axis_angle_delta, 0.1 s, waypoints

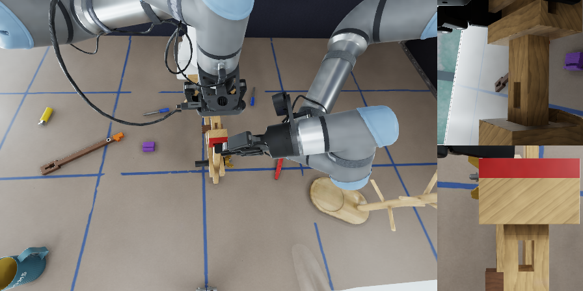R 505 30 292, -13 -1 -99, 5 -100 1, 67. L 632 45 288, -7 -89 -46, -14 46 -88, 34. Camera 807 5 703, -41 7 -91, 6 100 5

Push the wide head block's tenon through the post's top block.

right position: 0.7 0.1 0.2; rotation: -0.40 0.92 -0.04 0.7; gripper: 2.7
left position: 0.0 0.0 0.0; rotation: -0.49 -0.61 0.62 0.8
